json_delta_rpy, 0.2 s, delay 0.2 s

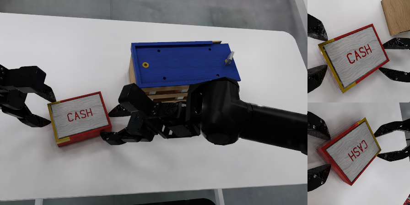R 427 193 27, 27 65 -71, 92 -39 0, 55. L 468 341 34, -1 -49 -87, -97 20 -11, 52. Camera 151 209 735, 43 -20 -88, -10 -98 17

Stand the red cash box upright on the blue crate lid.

{"right": {"position": {"x": -0.5, "y": -0.4, "z": 16.1}, "grip": 0.58}, "left": {"position": {"x": -0.8, "y": -0.6, "z": 16.3}, "rotation": {"roll": 0.0, "pitch": -0.2, "yaw": 0.1}}}
